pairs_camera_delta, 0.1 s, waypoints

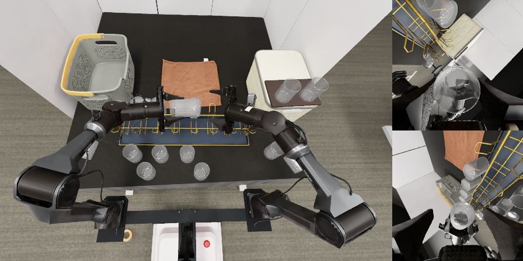R 64 -87 624, -69 -31 66, 1 90 44, 97. L -59 -83 640, 90 -13 41, 3 -92 -38, 66. Camera 850, 4 -40 -92

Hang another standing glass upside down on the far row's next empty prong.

R: position x=-8 y=+1 z=+1 rotation rx=-1.8 ry=-0.1 rz=+2.5 grip=+1 | L: position x=+3 y=-4 z=-11 rotation rx=+1.3 ry=+2.2 rz=+0.3 grip=-11
